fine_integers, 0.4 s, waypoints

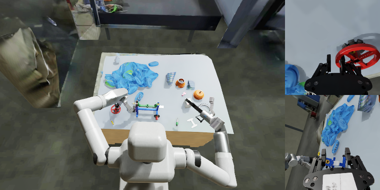R 438 -321 236, 78 60 -19, 18 -51 -84, 40. L 483 240 38, 15 21 -96, -81 58 0, 20. Camera -122 19 1243, 51 1 -86, 3 -100 1
43774,-32127,23576,-18518,3529,-10390,4015,48267,24035,3802,-13256,25773,1759,1993

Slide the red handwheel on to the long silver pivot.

43780,-32170,23582,-18607,3394,-10425,3968,48136,24238,3413,-13376,25802,1779,1074
